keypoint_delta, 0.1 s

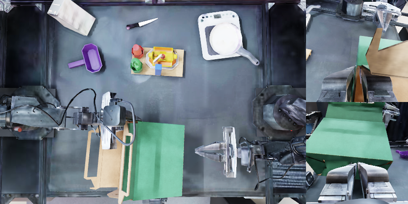R 140 693 -123, -100 3 0, 0 2 100, 0. L -45 649 -30, 83 56 -6, 4 -17 -98, 2. Camera 852, -1 100 4, 100 1 0

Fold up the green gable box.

R500500500 L527470503473535506472532497
